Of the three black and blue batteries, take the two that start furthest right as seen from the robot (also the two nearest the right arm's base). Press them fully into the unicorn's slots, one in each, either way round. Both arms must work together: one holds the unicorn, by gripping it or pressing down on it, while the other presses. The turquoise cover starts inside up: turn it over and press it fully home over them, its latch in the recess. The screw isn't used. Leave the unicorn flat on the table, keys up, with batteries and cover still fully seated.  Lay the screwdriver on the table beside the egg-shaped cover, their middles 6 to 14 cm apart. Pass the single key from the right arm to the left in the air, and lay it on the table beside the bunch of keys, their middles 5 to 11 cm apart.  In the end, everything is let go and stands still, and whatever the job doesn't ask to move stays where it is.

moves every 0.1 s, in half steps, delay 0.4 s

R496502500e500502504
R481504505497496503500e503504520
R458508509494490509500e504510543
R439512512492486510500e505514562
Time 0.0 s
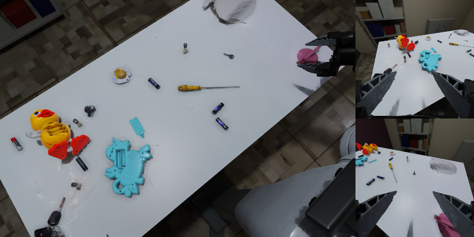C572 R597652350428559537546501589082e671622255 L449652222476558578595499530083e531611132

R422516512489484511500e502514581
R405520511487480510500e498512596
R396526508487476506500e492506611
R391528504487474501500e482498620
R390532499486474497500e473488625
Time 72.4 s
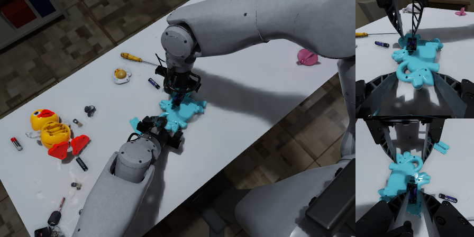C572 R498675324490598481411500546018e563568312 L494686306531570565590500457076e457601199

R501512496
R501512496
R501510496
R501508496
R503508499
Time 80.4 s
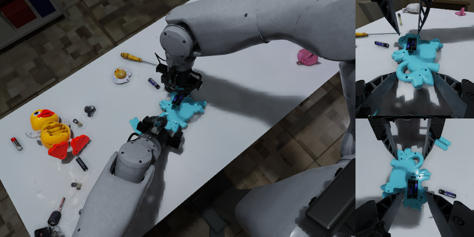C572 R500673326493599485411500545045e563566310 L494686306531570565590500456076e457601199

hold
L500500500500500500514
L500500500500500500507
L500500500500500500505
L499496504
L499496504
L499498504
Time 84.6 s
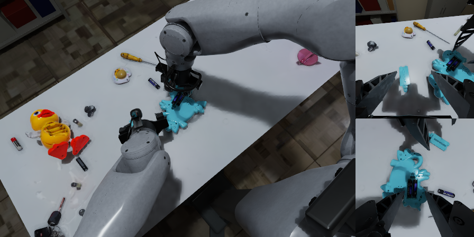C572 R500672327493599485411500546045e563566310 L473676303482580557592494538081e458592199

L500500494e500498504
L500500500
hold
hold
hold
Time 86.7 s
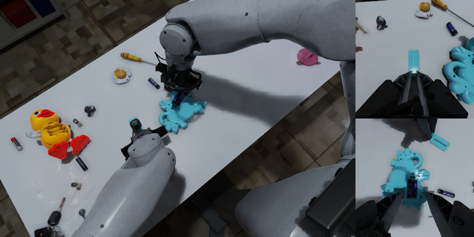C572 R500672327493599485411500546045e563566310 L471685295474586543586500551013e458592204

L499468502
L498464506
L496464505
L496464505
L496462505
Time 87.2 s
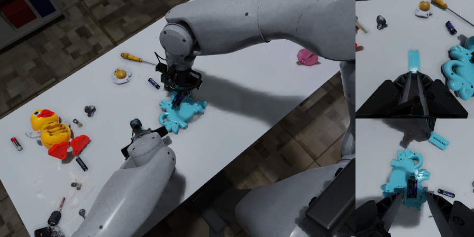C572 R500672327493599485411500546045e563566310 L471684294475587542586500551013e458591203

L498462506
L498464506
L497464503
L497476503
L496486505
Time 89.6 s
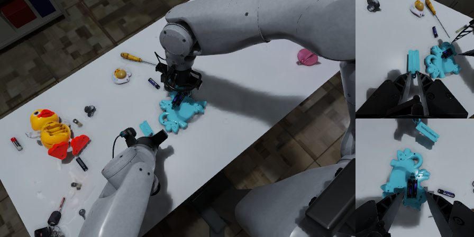C572 R500672327493599485411500546045e563566310 L480676289503587549579468552013e460596185

L511428461540470432490e587548401
L494418457543468435490e599544408
L476406454547464441490e606536420
L460406443545462447490e610526430
L450412432544462451490e611518443
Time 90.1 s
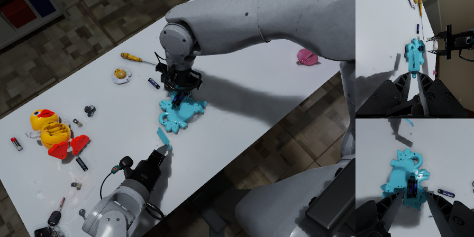C572 R500672327492599485411500546045e563566310 L494664280542549576528413541013e475611157

L443420427542462459490e606512456
L442432425539464466490e597508468
L447444427535468473490e584504478
L458456433528474479490e571500485
L469470449519480484490e553498491
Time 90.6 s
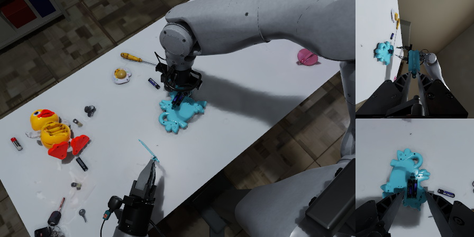C572 R500672327492599485411500546045e563566310 L485639266525492596474403499013e501619139

L482484469511488489490e532498496
L494496487504496495490e513498499
L500502496
hold
hold
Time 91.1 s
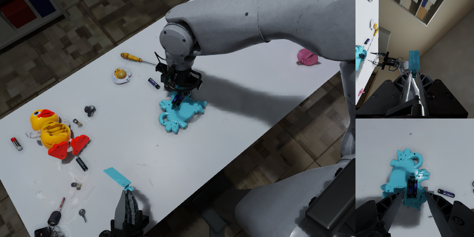C572 R500672327492599485411500546045e563566310 L474626251498464593460414467013e518620134

hold
R491498496500494504500e502498501
R463492481501478518500e506498502
R425480455504460534500e509498506
R398460422500444549500e513498510
R383434384493432560500e516498513
R389406352487428566500e518498514
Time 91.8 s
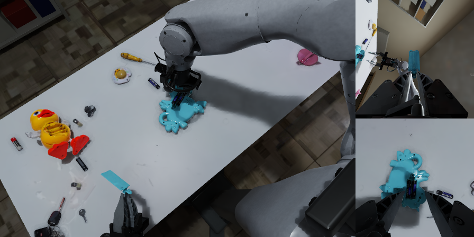C572 R498672326490598485409497541045e563566310 L474626250497463593460415465013e520620134

R413380325479424567500e520498515
R451364316477426562500e520498515
R486362326476432555500e521498513
R515374351478440545500e517498511
R529402391483454532500e513500510
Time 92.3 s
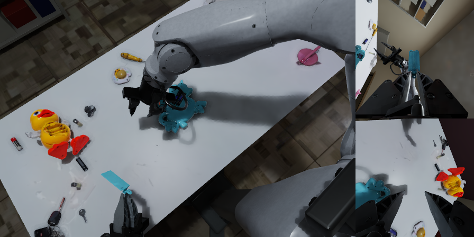C572 R472658302458585469411454494045e566565312 L474626250497463593459415465013e520620133

R523440438489474517500e510500506
R511476478495492507500e505500504
R503496497
hold
hold
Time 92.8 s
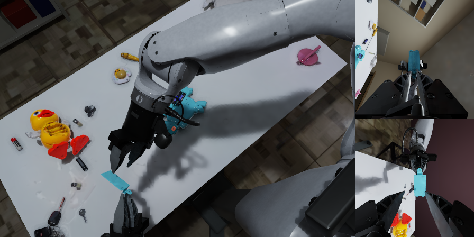C572 R470625260457553427457417465045e570565314 L474626250497463593459415465013e520620133

hold
R498500499
R496502494
R495502491
R495504491e496516511
R496502494e498520516
R496502499
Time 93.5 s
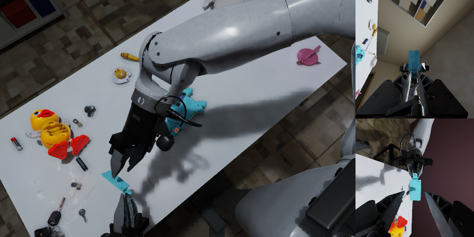C572 R470624258457552426459416465045e571565315 L474626250497463593459415465013e520620133

R496502499
R497504497
R496504494
R496506494e496516509
R496506494e496518511
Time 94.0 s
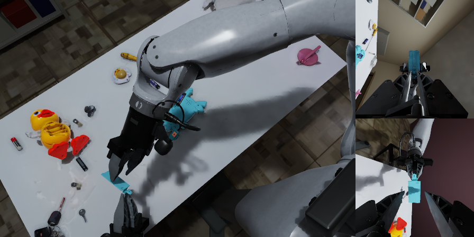C572 R469624257457552426459416465045e570567316 L474626250497463593459415465013e520620133

R497502497
R497502497
R497504497
R497506497
R497504497500498500474
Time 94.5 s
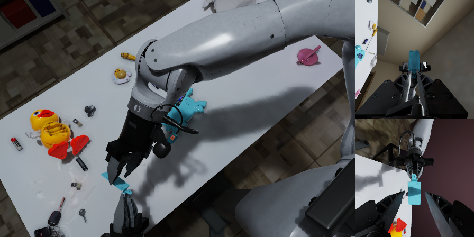C572 R469625255457552426459416465045e569569317 L474626250497463593459415465012e520620133

R499502497499498502474e498510506
R499502497500500500487e500508506
hold
hold
hold
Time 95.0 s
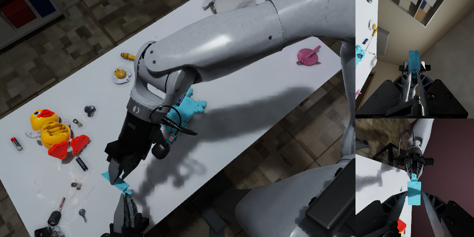C572 R468625255457551426460416465028e568570318 L474626249497463593459415465012e520620133

hold
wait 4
R502502501500500500521
R503502503500500500521
R503500503500500500512
R500498506
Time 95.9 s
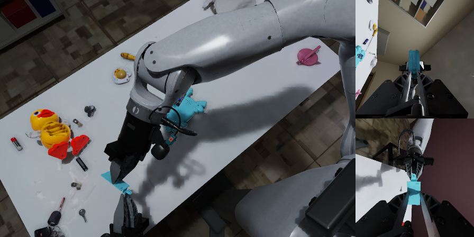C572 R468626255457551426459416465020e568571318 L474626249497464593459415465012e520620133

R497500503
R496500500
R494502500
R494502498
R494502498
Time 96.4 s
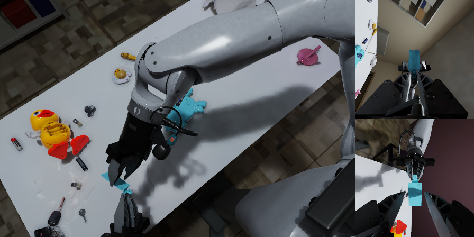C572 R469626254458551425459416465041e568571318 L474626250497463593459416465012e520620133

R494500500500502500478e500510506
R496498500500502500478e500510506
R496496505499500502489
R498496506501500503492
R498496506501502503492
R498498506500502500492
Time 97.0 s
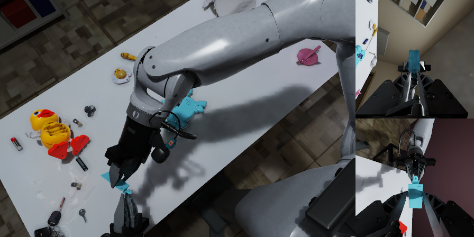C572 R468627253458552426458416465030e567572319 L474626250497463593459415465012e520620133

R498498506
R496498505
R496498505
R496500505
R496500505
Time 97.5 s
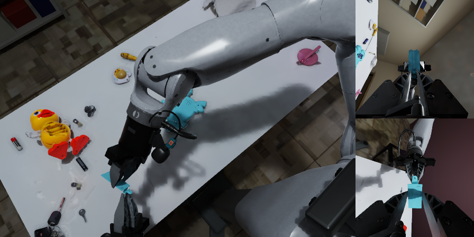C572 R468627253458551425459416465028e568572319 L474626250497463593459415465012e520620133

R497500503
R497500503
R496500505
R497500503
R497500503
R497500503
R497500503
R497500503
R497500503 L500500500500500500540
R497500503 L500500500500500500540
L502500501500500500540
R504500495 L502500501500500500540
R504500495 L502500501500500500526
R504500495 L502500501500500500511
hold
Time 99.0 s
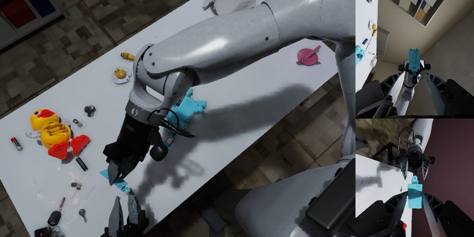C572 R467627254457551426459416466028e568572319 L474626250497463593459416465042e520620134

hold
hold
hold
hold
hold
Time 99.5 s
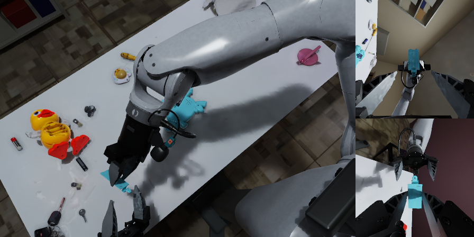C572 R468627254457552426458416465028e568572319 L474626250497463593459416465081e520620133

hold
R497508507503504499490e500500500
R487528527506514491490e497498497
R480558555512526481490e495494491
R480586582517538473490e490492487
R489604608521548463490e489490485
R506616630524556456490e488488482
R529616643525560450490e487486480
R556608650524564445490e487486478
R578594650524566445490e487486478
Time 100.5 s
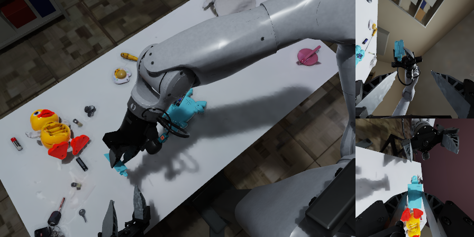C572 R464640267451565442438427471028e567571318 L474626250497463593459416465081e520620133

R596574636522564446490e489486478
R604552617518562451490e491486479
R600534594513556456490e490488481
R588518570510546463490e491490484
R565508548506534474490e494492487
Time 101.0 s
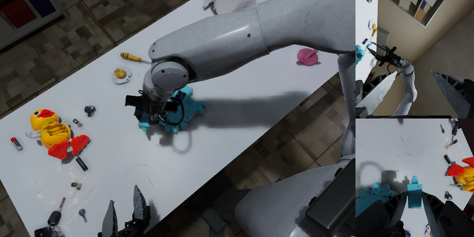C572 R478668304469594483405470509028e564568313 L474626250497463593459416465081e520620133

R536502528503520486490e497496492
R512500513504508495490e498498495
R500498504
R499500502
hold
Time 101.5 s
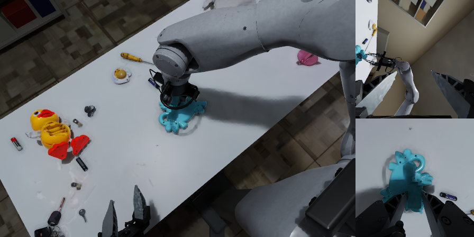C572 R500675323498600498412499548028e563566309 L474626250497463593459416465081e520620133

hold
L502504505497502503500e496500500
L514514519492508510500e480500503
L528528537486514518500e457500506
L541544553479522526500e437500511
L553560562475528535500e419500519
L559570567473532545500e405496528
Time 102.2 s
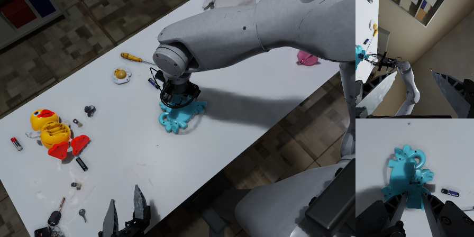C572 R501675324499600499413500550028e562565309 L475627251498465594461414467081e518620134

L562580566472536553500e396492540
L557588562473538562500e391484551
L547592555474540569500e388476563
L536592551478542575500e392468575
L520586551485542580500e398462586
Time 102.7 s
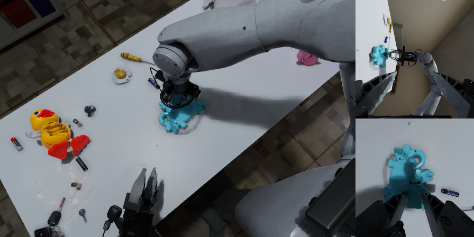C572 R501675324499600499413500550028e562565309 L487642265527490596487401494081e501619139

L508576551492542583500e408454595
L496562552499542584500e424448599
L491550555503542579500e436444601
L484534556507540574500e451440601
L486520557509540568500e464442595
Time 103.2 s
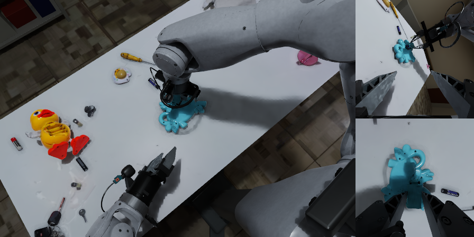C572 R501675324499600499413500550028e562565309 L496666279549537579555417505081e475612157

L487510553510538560500e476446587
L492502551512532550500e487452576
L496500542510526540500e494460562
L501498529505522530500e497470546
L500498517504514517500e500482528
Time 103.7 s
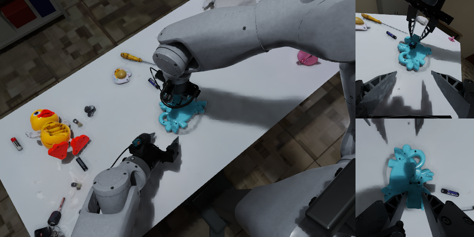C572 R501675324499600499413500550028e562565309 L492676293539564566592472474081e461599181

L499498508502504505500e499492513
hold
hold
hold
hold
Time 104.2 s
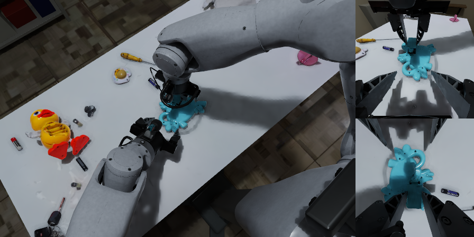C572 R501675324499600499413500550028e562565309 L491676301533569565590500455081e459591193

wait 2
L500510500
L501518498
L501520496
L504518500
L505516504
L505514504
L504510506
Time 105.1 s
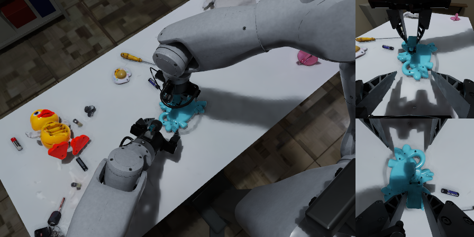C572 R501675324499600499413500550028e562565309 L491678301532569565590500456081e459591194

L505510509
L506508511
L505508509
L504506506
L504506506
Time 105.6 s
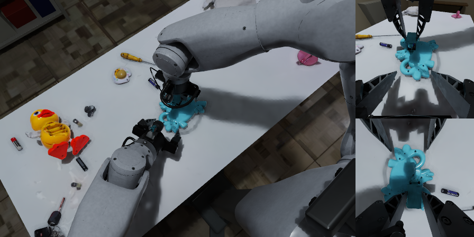C572 R501675324499600499413500550028e562565309 L492681301532570564590500456081e459592197

L503504508
L504504506
L504504506
L504504506
L502504505
